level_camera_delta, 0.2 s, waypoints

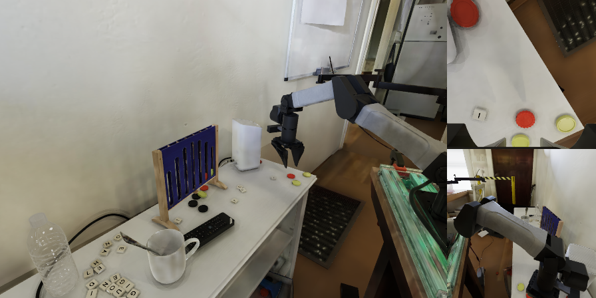R 270 447 841, 0 100 1, 96 0 29, 44. Camera 504, 0 41 91, 100 0 0

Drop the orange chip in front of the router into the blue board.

R504525500499499499501
